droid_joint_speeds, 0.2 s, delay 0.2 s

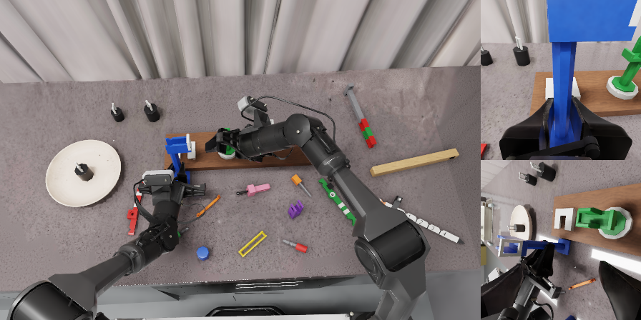R joints 28 109 -99 43 56 8, 389 36 143, 19 72 -67, 13 -70 -71, 90. L joints -32 87 -34 -51 -36 31, 379 160 63, 92 -7 -38, -6 -100 2, 18. Camera 2 9 852, 45 -1 -89, -3 -100 0

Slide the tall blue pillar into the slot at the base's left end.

[0.00, 0.00, 0.00, 0.00, 0.00, 0.00, 0.10, -0.01, -0.01, -0.02, -0.01, -0.03, 0.03, 1.00]
